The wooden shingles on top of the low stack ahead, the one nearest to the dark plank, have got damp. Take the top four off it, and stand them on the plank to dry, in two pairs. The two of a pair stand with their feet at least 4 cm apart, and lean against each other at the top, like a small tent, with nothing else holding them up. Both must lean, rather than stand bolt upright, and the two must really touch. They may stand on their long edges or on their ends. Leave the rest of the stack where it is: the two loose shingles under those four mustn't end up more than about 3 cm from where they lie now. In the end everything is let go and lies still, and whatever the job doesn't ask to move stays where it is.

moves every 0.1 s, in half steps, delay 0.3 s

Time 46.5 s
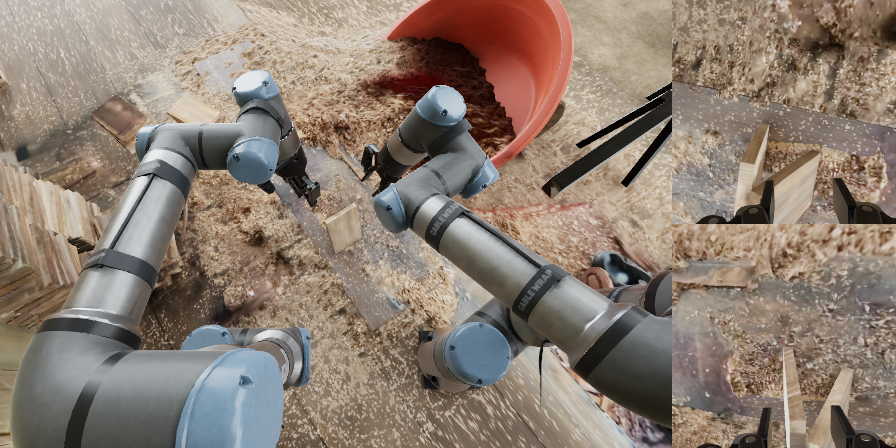C566 R518687360467594504555523420044 L479683353520597485429525566044

L389474685491432509500
L358480710491422511500
L326490724489412511500
L355496679491428509500
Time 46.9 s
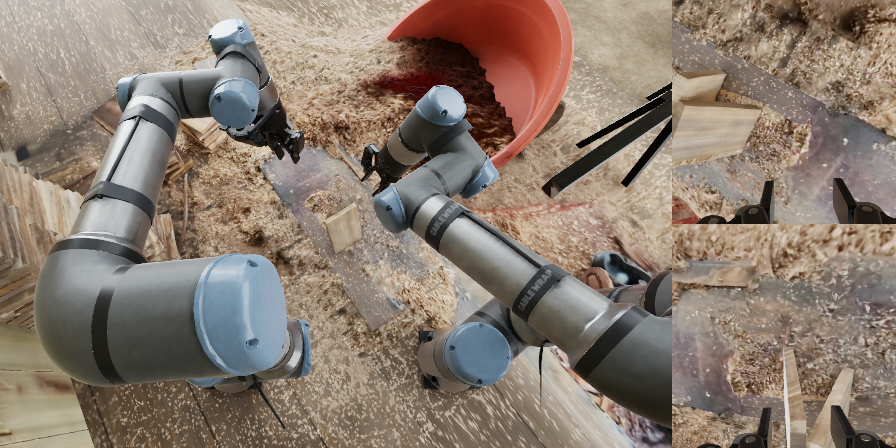C566 R518687360467594504555523420044 L466676379520597488411523539044

L321506696491416511500
L293518700489410511500
L330520658491426509500
L301532665491418509500
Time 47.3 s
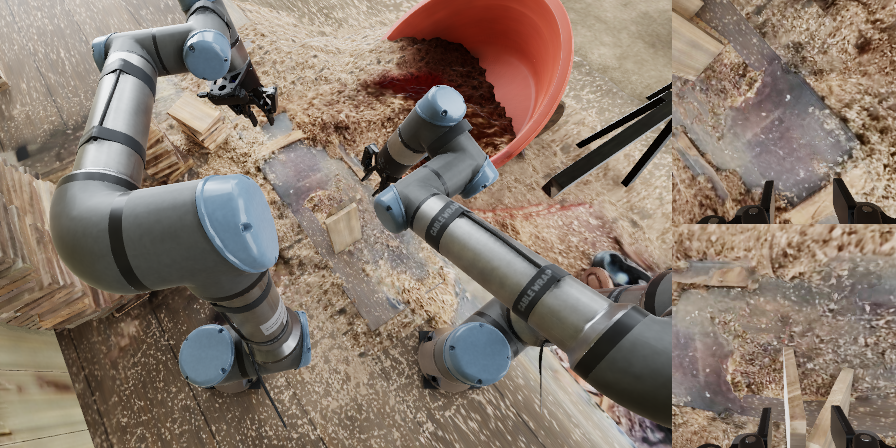C566 R518687360467594504555523420044 L446674406519598491402519504044

L281546659491412509500
L323540623491430507500
L301552621491424507500
L293562610491424507500
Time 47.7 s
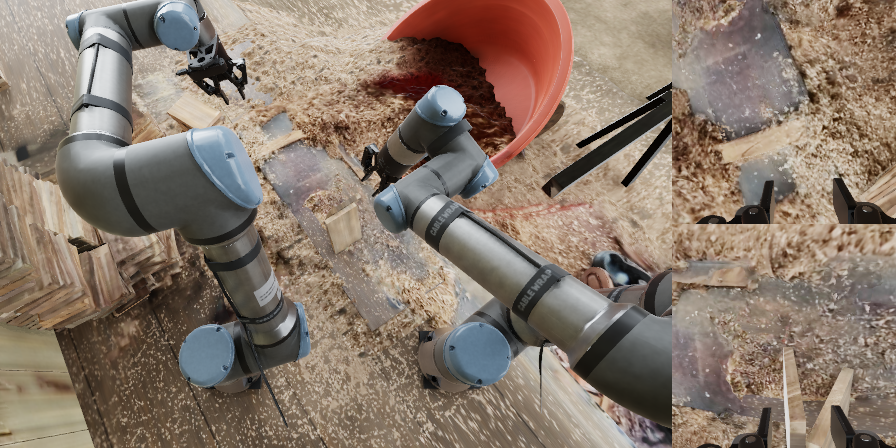C566 R518687360467594504555523420044 L423676427517598493406515470044

L279570602491420509500
L281576588491420507500
L299574570491428507500
L333566552493440505500
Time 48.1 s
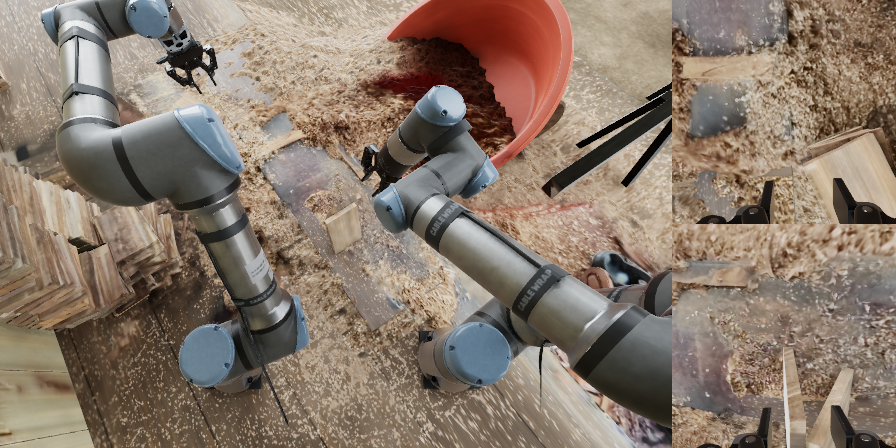C566 R518687360467594504555523420044 L402681440516599495417511445044

L377552535496456504500
L421536521496472502500
L456524511498484502500
L477516506498492500500
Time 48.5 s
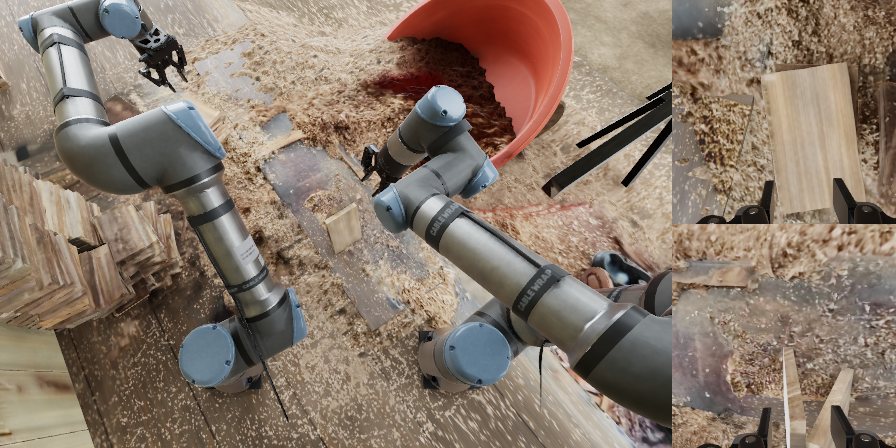C566 R518687360467594504555523420044 L378689450514599496437506422044

L490512503
L496508502
L500508502
L502506500
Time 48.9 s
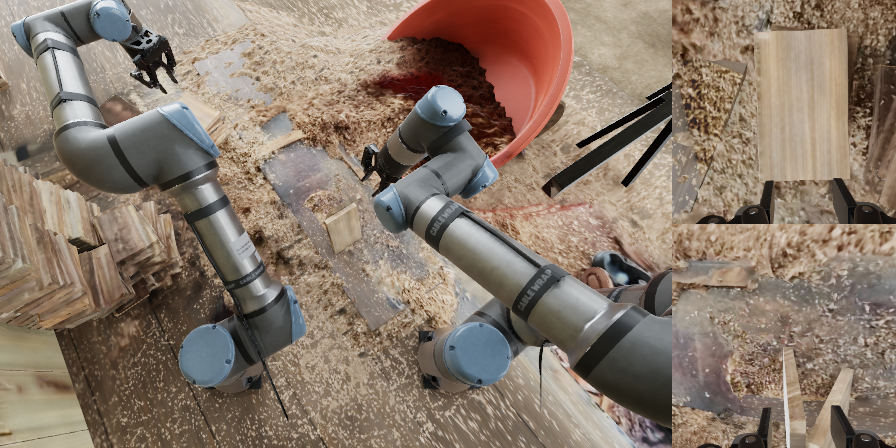C566 R518687360467594504555523420044 L370692451514599497445505417044

L502504500
hold
hold
hold
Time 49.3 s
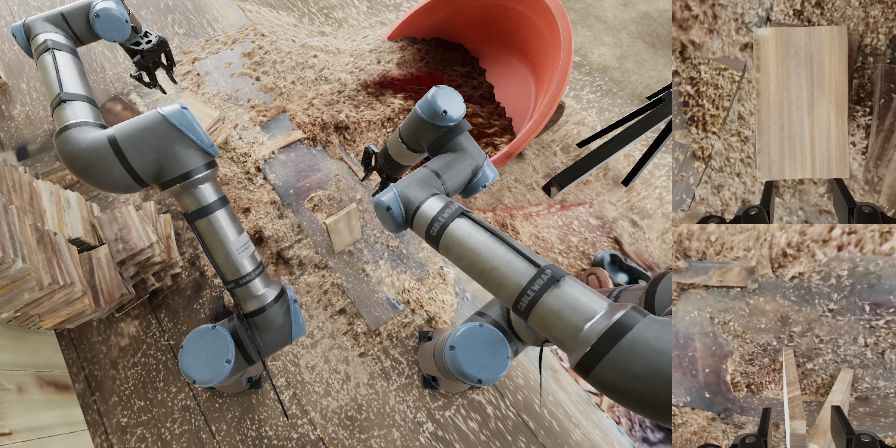C566 R518687360467594504555523420044 L370692452514599496445505417044

hold
R493498507502500502500
R471492529505498507500
R437484563511496511500
R394474605518492518500
R349466646523488525500
R309466680531484532500
R341472649525486527500
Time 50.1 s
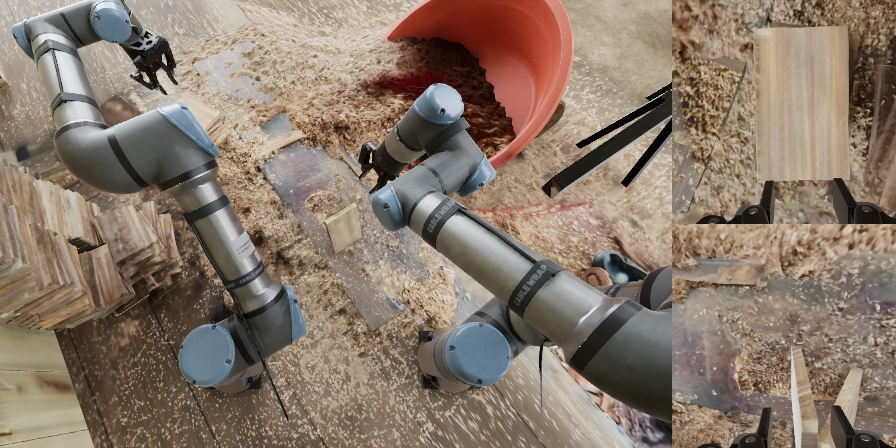C566 R514686364465593507555526421044 L370693452514599496445505416044

R317478665529484531500
R295488679534480534500
R333492644529484529500
R307504660535480532500
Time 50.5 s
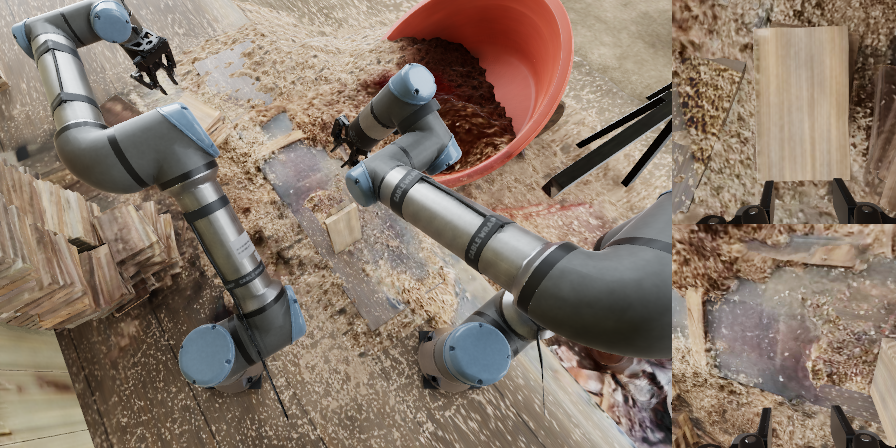C566 R496682382455588513556540427044 L370693452514599496445505417044

R290518666538478536500
R331518630531482530500
R312534636534480534500
R307552629538478536500
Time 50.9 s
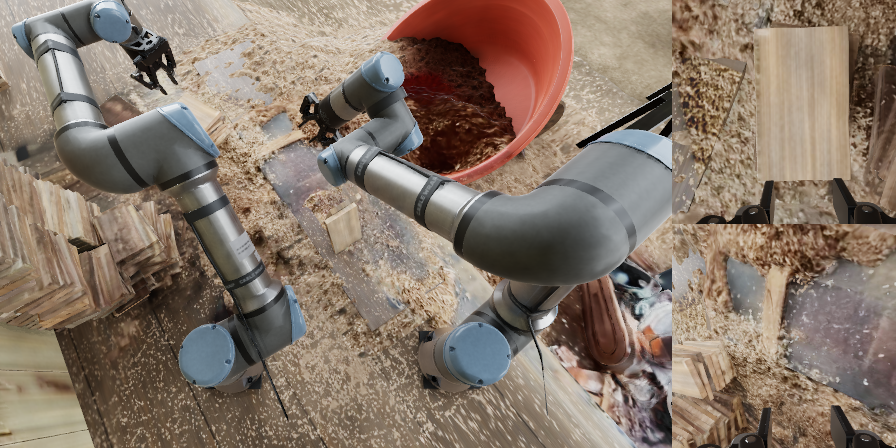C566 R474681401443579521554556437044 L370693452514599496445505417044

R297570628544476539500
R298588616546476541500
R314598594546476539500
R339604571542478537500
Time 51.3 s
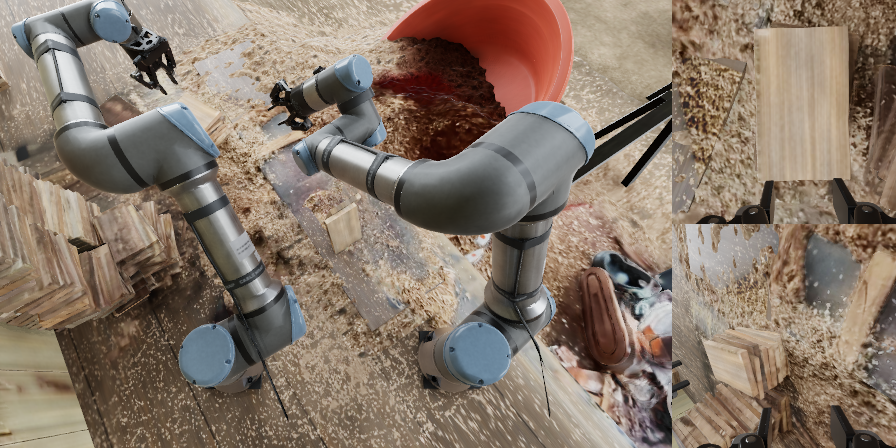C566 R452685418430567526550571451044 L370693452514599496445505417044

R368600548539480532500
R398588529531482526500
R430568516524488519500
R457546507515492512500
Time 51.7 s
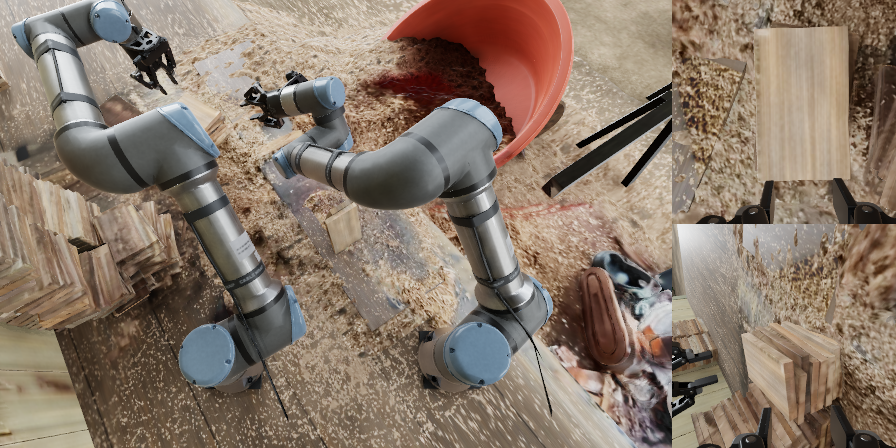C566 R429695431418549530541586470044 L370693452514599496445505417044

R475528503509496507500
R488516501504498502500
R494508499
R496504500
